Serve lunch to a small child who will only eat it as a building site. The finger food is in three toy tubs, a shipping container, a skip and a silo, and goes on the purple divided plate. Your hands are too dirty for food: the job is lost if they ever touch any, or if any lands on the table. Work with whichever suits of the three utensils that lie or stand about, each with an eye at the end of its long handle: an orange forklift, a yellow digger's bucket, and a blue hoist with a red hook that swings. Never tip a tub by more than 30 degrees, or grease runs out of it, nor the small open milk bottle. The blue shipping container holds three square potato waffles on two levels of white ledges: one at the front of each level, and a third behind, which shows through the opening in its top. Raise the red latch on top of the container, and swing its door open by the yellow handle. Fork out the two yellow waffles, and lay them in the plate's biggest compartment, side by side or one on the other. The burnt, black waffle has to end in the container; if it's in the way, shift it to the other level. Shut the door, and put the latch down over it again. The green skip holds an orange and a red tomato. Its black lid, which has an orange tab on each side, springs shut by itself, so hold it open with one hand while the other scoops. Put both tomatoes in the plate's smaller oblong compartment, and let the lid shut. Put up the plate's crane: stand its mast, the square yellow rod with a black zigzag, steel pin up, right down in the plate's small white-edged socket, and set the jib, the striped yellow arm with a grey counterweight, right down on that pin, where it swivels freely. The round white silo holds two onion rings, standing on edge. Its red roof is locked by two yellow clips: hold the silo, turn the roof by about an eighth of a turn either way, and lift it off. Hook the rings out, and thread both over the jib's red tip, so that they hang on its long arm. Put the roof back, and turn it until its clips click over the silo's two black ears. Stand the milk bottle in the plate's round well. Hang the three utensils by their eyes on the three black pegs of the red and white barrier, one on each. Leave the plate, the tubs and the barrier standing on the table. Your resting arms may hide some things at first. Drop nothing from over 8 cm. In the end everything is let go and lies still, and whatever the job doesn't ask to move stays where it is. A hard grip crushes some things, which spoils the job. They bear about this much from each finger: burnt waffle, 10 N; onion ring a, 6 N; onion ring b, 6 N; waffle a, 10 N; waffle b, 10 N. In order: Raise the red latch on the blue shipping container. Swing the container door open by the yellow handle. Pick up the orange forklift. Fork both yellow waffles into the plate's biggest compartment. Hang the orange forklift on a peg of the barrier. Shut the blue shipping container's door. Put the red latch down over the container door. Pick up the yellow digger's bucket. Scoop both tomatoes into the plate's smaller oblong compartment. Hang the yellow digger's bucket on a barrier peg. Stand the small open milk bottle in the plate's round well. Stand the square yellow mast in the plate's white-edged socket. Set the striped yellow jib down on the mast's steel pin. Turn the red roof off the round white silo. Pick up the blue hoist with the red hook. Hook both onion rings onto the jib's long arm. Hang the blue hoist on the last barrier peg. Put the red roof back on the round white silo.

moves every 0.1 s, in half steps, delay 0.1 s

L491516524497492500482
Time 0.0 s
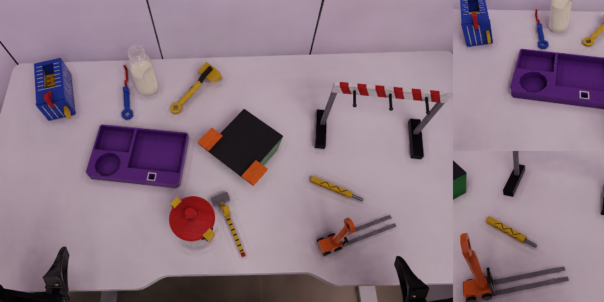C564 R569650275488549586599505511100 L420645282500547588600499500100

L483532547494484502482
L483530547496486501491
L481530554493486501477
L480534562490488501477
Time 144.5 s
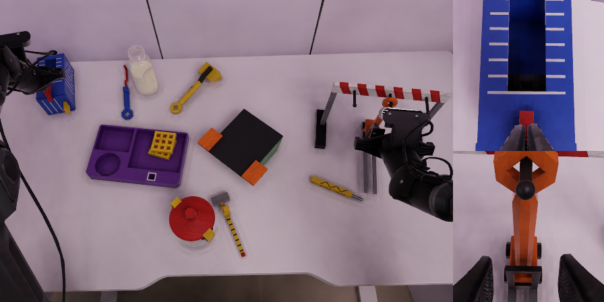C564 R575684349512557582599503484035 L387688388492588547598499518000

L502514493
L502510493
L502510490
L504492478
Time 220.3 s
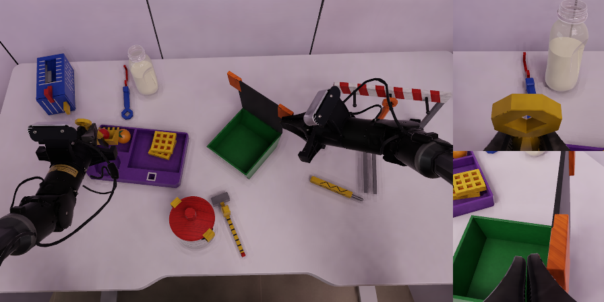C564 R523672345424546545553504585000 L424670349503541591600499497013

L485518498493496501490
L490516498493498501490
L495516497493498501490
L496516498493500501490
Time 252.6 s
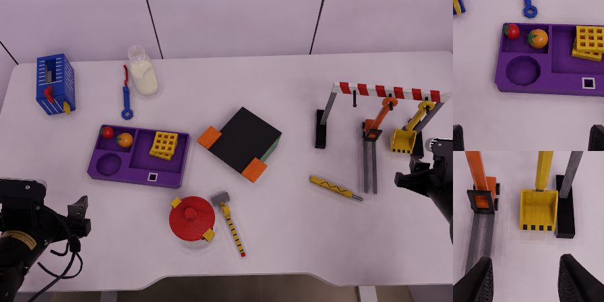C564 R584671321510566575599501486035 L425657309504569572599504491068

R478478442498496501500 L511508570501504504512
R476472430500496503500 L512512583498504504506
R481482451 L509502562
R478482450500494503500 L507502563503502503500
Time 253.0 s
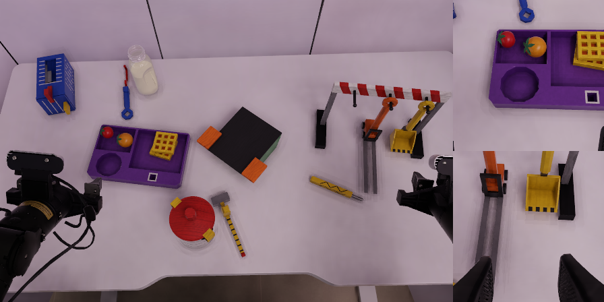C564 R582666311509565576599501487035 L427661319504572569599506488080

R477474443504492502500 L509508571505504503500
R472472432505492503500 L512512583505504503500
R478484450503494503500 L509504562505504503500
R478484450504492505500 L507504563507502502500
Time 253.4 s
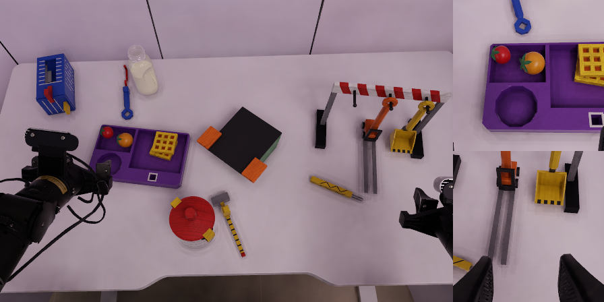C564 R578662302505562579600503491035 L429665329504573568599507486080

R478478442508492503500 L509506571510504499500
R475470432511488504500 L511512586510504499500
R479480452507490502500 L509504564508504501500
R479476452507488502500 L509502564510504499500
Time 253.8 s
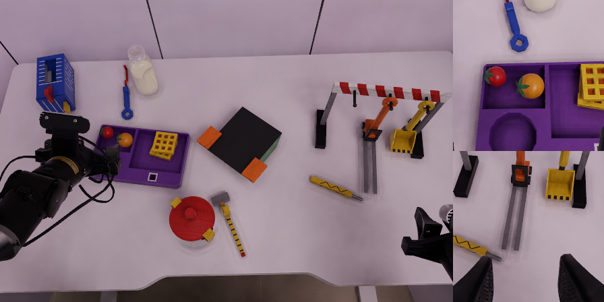C564 R575659292501558582600504496035 L431669340506571570599507485080

R475464445513486502500 L511506573511504498500
R470456433515484502500 L514512586514506498500
R478470453510488502500 L510504563511504498500
R479474457507488502500 L510502563513504499500
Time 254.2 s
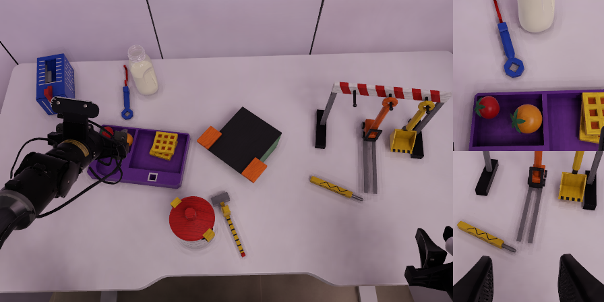C564 R572654283495552585600505502035 L433673351509568573598506483080

R480470456507486502500 L511504573514504498500
R476466449507482502500 L513510587516506497500
R481474463504486502500 L514512592519506494500
R489484481501492502500 L514510592520508493500
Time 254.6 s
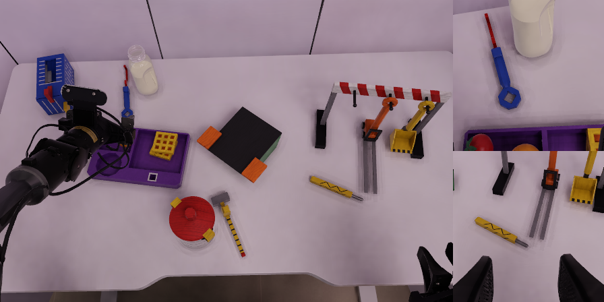C564 R570651276490550586599505509035 L434677362512564576598505481080

R492488494 L517510592522508492500
R493490498 L518508590522508492500
R494488500 L517508586522508492500
R496488498 L513504579520506493500
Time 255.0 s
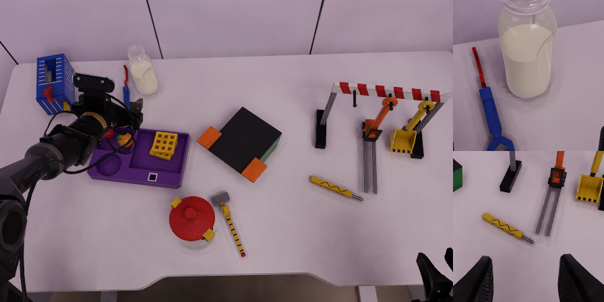C564 R570651275489550586599505510035 L437682378518554582597502478080

R496488498 L511500565519506494500
R496490498 L509496553517506495500
R494490500 L510494545514506495500
R494490500 L507492539513504497500
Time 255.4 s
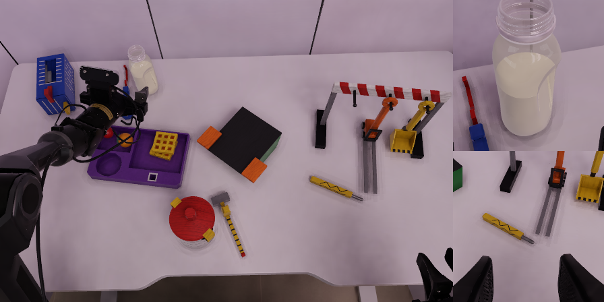C564 R569651275489550586599505510035 L438684385522548585597500475080

R497490500 L508490533511504498500
R497490500 L507490529509504498500
R497490500 L504490526509502498500
R497490500 L505490524509502498500
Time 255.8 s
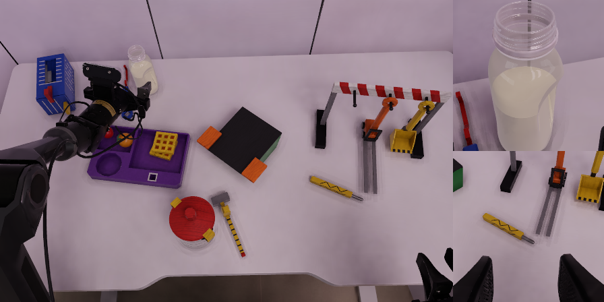C564 R569651275489550586599505510035 L439685389523546586597500474080

R497490500 L505490524509502498500
R497490500 L504488523509502498500
R497490500 L502486517507502499500
R497494500 L502484511506502500500
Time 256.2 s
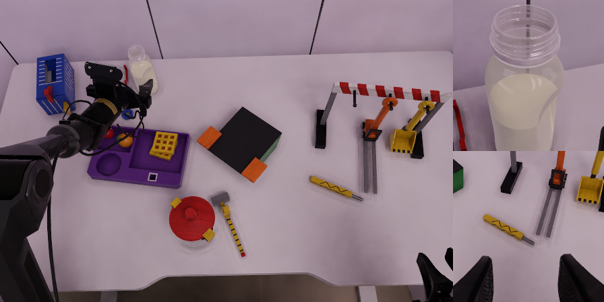C564 R569650275489549586599505510035 L440686391524543587596499474080

R497496500 L502484509
L502484509
L502484509
L502484509
L502486509
L501486507
L502486506
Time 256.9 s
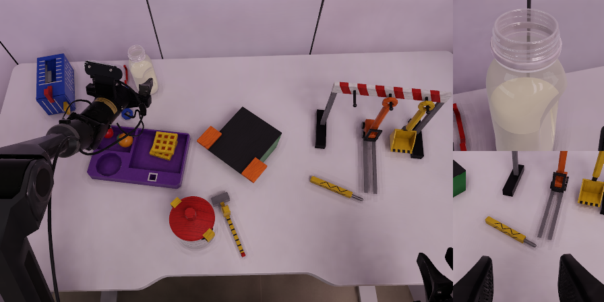C564 R569650275488549586599506511035 L440686391524543587596499473080

L502486506
L502486506
L502486506
L502486506
L502486506
L502488506
L501492504
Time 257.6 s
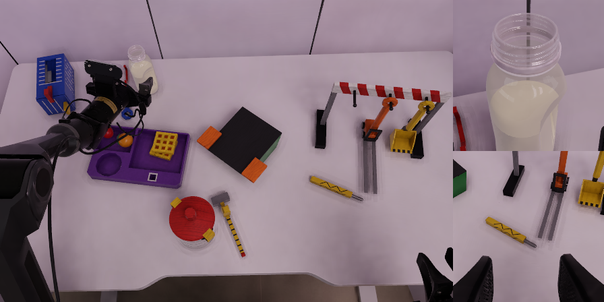C564 R569650275488549586599506511035 L440685392525542587596500473080

L500494503
L501494502
L501494502
L501494502
L498494501
L498494501
L501494502
L501494502
L500494503
L504502520
L509510535
L512516540
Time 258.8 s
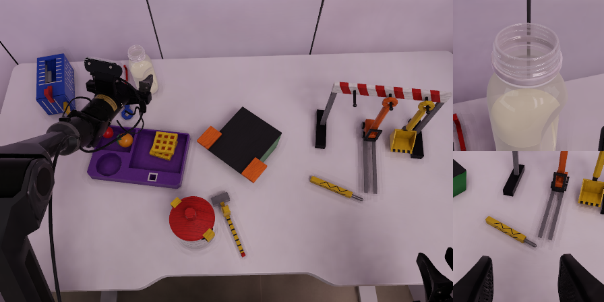C564 R569650275488549586599506511035 L440684395525540588596500473080

L507518523
L509518519
L510516518
L511516519
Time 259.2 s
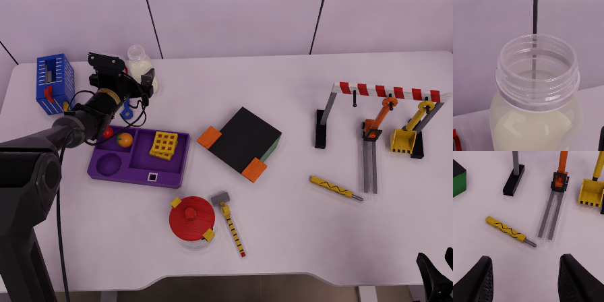C564 R569650275488549586599506511035 L440687400524540588596500473080

L513516515
L512516514
L511514512
L511514512
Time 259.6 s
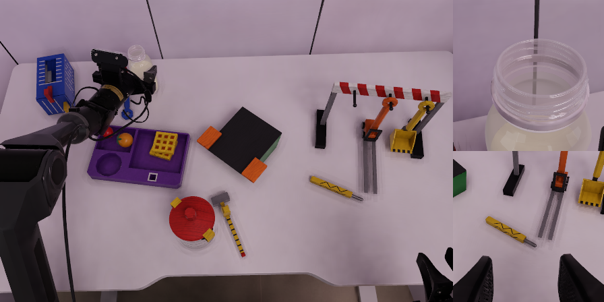C564 R569650275488549586599506511035 L441688402524540588596500473080

L511512512
L511510506
L508508501
L509508498497500500492
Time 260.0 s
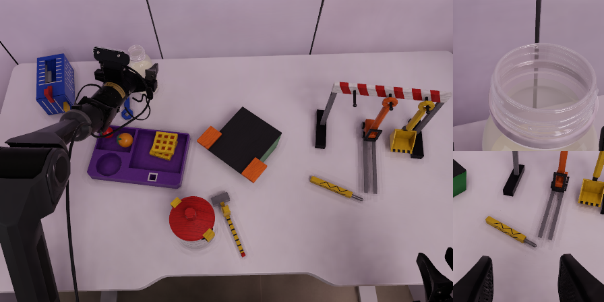C564 R569650275488549586599506511035 L441689404524540588596500473080

L507508499497500500492
L507506499497500500485
L507506499497500500485
L507504499498500501485
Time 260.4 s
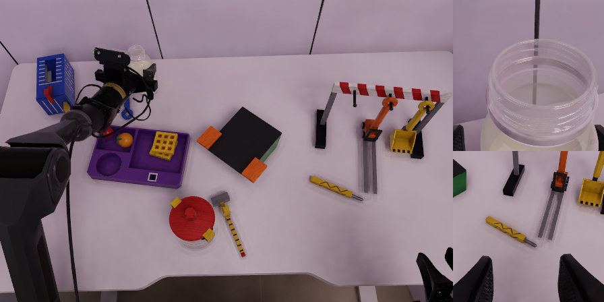C564 R569650275488549586599506511035 L442689404525540588596500473058

L506504498498500501485
L504504499498500501485
L502504499497500500485
L502504499497500500492
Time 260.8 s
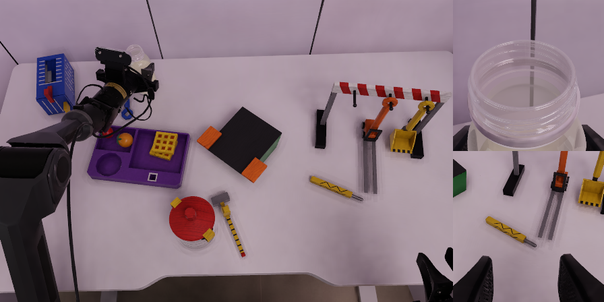C564 R569650275488549586599506511035 L442689404525540588596500473053

L502506499497500500492
L502504499497498500492
L502504499
L502504499
L502504499
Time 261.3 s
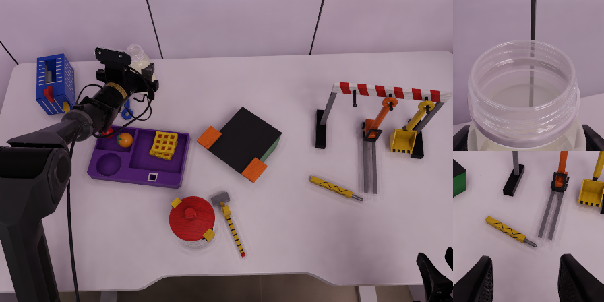C564 R569650275488549586599506511035 L442689404525540588596500473053

L502504499
L502504499
L502504499
L502504499
L502506499
L502506499
L502504499
L502504499
L502504499
L502504499
L502504499
L503504497
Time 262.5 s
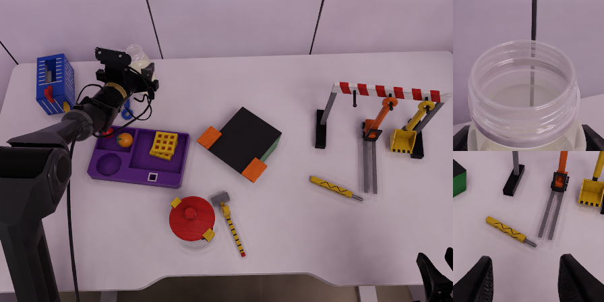C564 R569650275488549586599506511035 L442689404524540588596499473053

L502504499
L502504499
L502504499
L502504499
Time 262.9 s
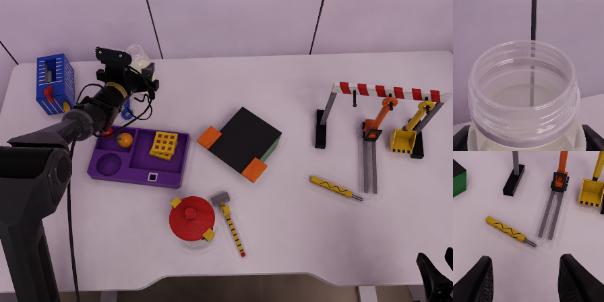C564 R569650275488549586599506511035 L442689404524541588596500474053

L500504497
L502504499
L502504499
L502504499
L502504499
L502478496
L500452494
L495442470500502500490
L492430448503506500490
L489432433507508499490
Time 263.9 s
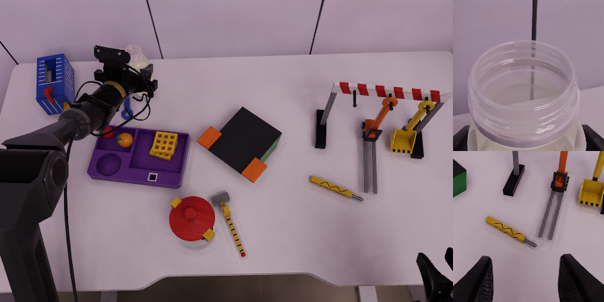C564 R569650275488549586599506511035 L442686399524546586596499473053

L484438427509508498490
L485448449511506498490
L485450447511506498490
L486448438511506498490
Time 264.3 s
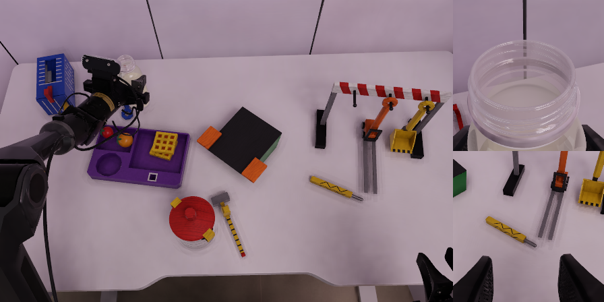C564 R569650275488549586599506511035 L439682387526547585596499471053

L491452450511506498490
L491454447511508498490
L486456438513510497490
L488460450510508496490
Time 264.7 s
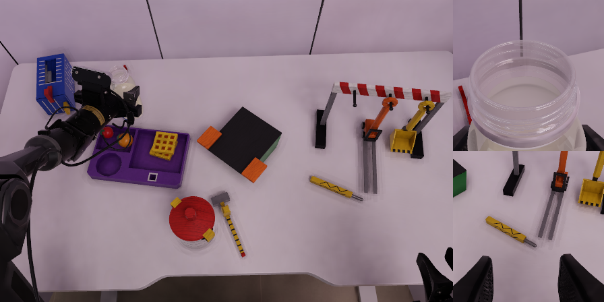C564 R569650275488549586599506511035 L436679376528546584595500468053

L488464447510508496490
L484468437510510496490
L491470447510508496490
L490472443510510496490
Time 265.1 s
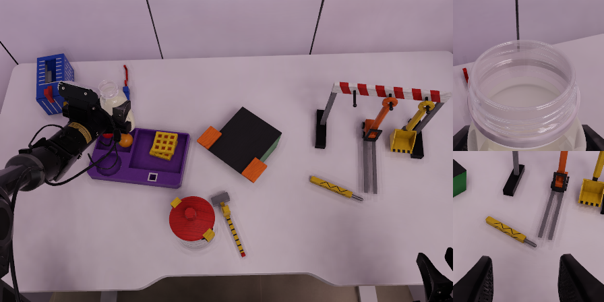C564 R569650275488549586599506511035 L433678367530546583594500466053

L483474435510510496490
L491474447510510496490
L487476442510510496490
L484476442509512498490
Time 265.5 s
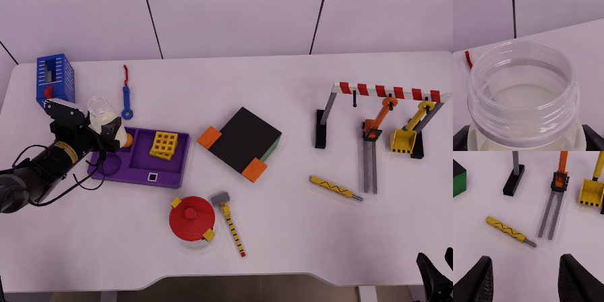C564 R569650275488549586599506511035 L429677357533545583593500462053

L488478447509512495490
L489484454507512496490
L490488461507512496490
L491488465507512496490
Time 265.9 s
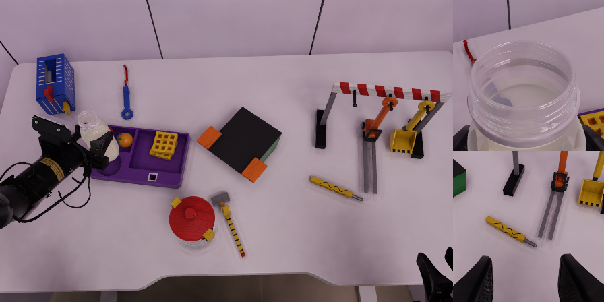C564 R569650275488549586599506511035 L426677349537545581591500458053

L495488473507510496490
L501492483507508496490
L505496490507506496490
L506500495507504496490
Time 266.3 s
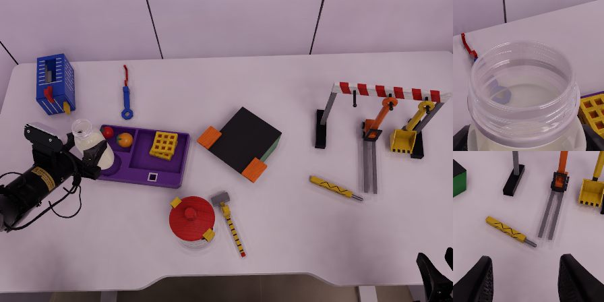C564 R569650275488549586599506511035 L425678347539544581590500456053

L507506496506504495490
L506506498506502495490
L504504499506502495490
L504498499506502495490
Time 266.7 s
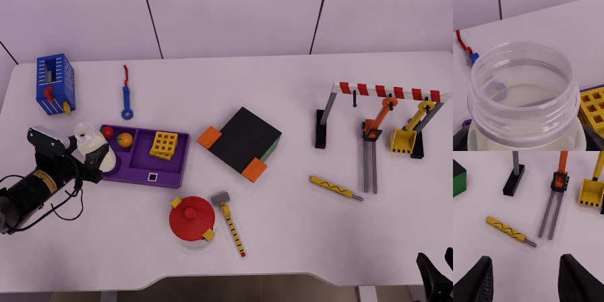C564 R569650275488549586599506511035 L425681346540544580589500455053

L504492499506502495490
L504490499506502495490
L504488499506500495490
L504488499506500495490
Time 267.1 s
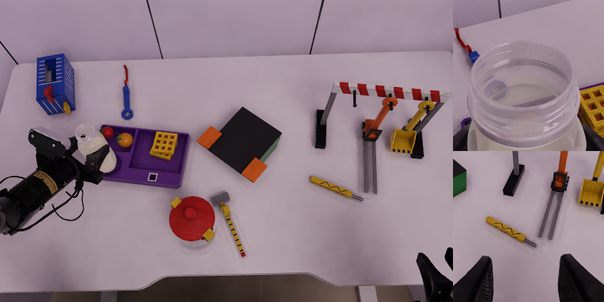C564 R569650275488549586599506511035 L425681347541544580589500455053

L504488499506500495490
L504488499505502496490
L504488499505502496490
L504488499506502495490
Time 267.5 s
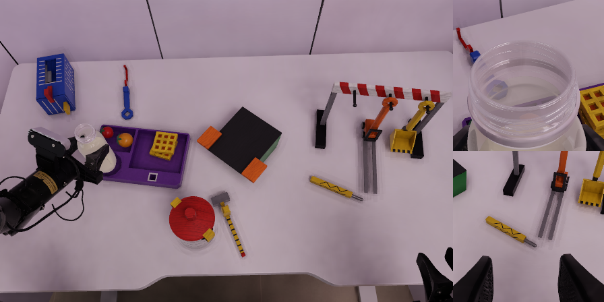C564 R569650275488549586599506511035 L425681346540544580589500455053

L504488499505502496490
L506488498505502496490
L506488498505502496490
L506488498505502496490
L504488499505502496490
L504488499505502496490
L504490499505502496490
L504488499505502496490
L504488499505502496490
L506490498505502496490
L506490498505502496490
L504490499505502496490
L504490499505502496490
L504490499
L504490499
L504490499
L508494501507502496490
L514498501509504495490
L513504502509504495490
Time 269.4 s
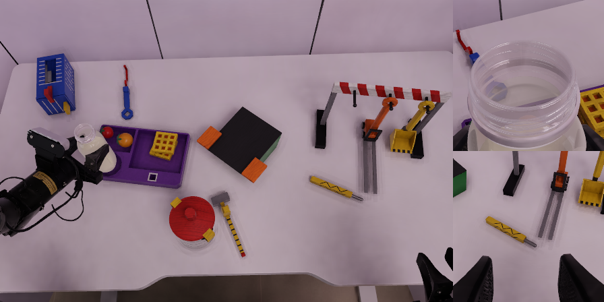C564 R569650275488549586599506511035 L425681347541542581589500455053

L507506502507502496490
L506504500505500496490
L506504500
L506506500
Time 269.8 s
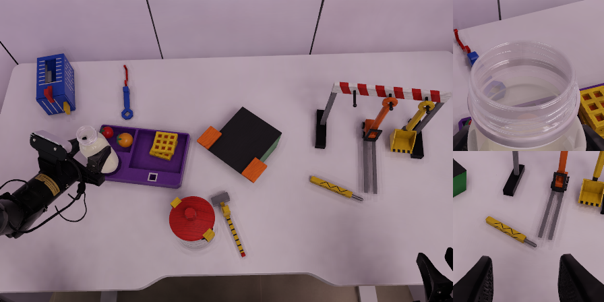C564 R569650275488549586599506511035 L425684347541542581589500455053

L508504501
L508506501
L508506501
L507504499
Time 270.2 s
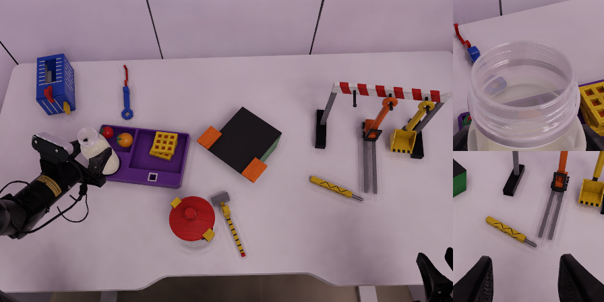C564 R569650275488549586599506511035 L425686347541542581589499455053

L507506499
L506506500503502497490
L506504500
L506504500
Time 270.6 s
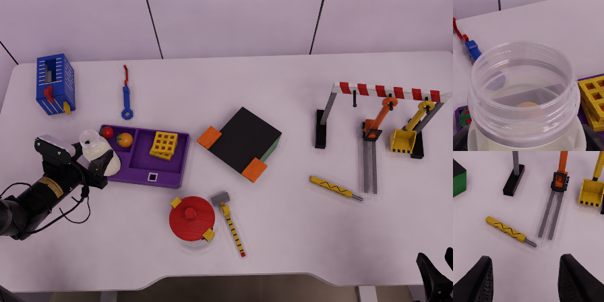C564 R569650275488549586599506511035 L425688347541542581589499455053

L504508502503500500490
L503506500
L504506499
L503506497
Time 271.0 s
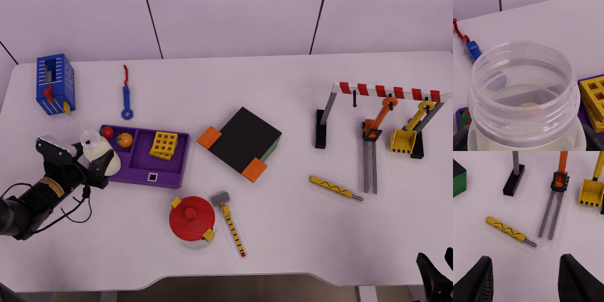C564 R569650275488549586599506511035 L425688347541541582589501455053

L505506496
L505504496
L505504496
L505506496
L505506496
L505504496
L505504496
L505504496
L505504496
L505506496
L505504496
L505504496
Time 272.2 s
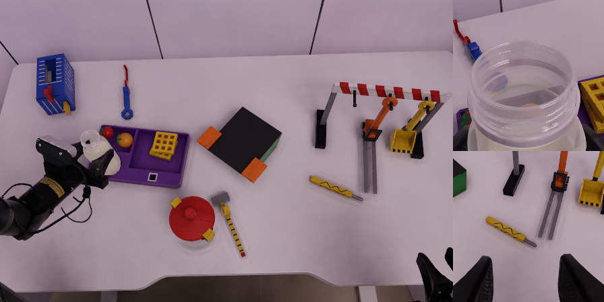C564 R569650275488549586599506511035 L425688347541541582589501455053

L505504496
L505504496
L505504496
L503504497
L503504497
L503504497
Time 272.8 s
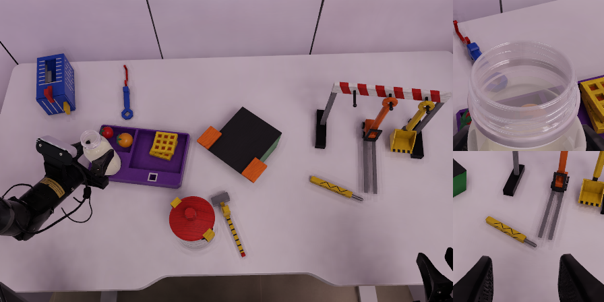C564 R569650275488549586599506511035 L425688347541540582589501455053

L503504497
L503504497
L502504496
L502504499
L502504499
L500504497499500498530
L500504497499500498530
L493494483499500498520
L484480469
